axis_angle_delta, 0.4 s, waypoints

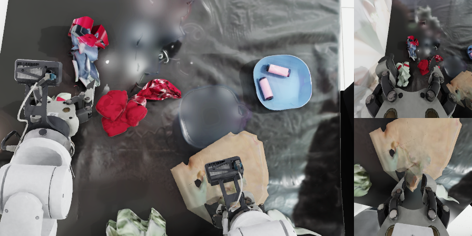R 306 -122 32, 33 12 -94, 31 -95 -1, 40. L 490 202 219, 84 2 -55, 2 -100 0, 83. Camera 224 -12 1129, 23 1 -97, 6 -100 0

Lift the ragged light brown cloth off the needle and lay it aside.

right position: 6.7 -1.5 0.7; rotation: -0.05 0.12 0.99 11.2; gripper: 10.9
left position: 0.0 0.0 0.0; gripper: 8.4
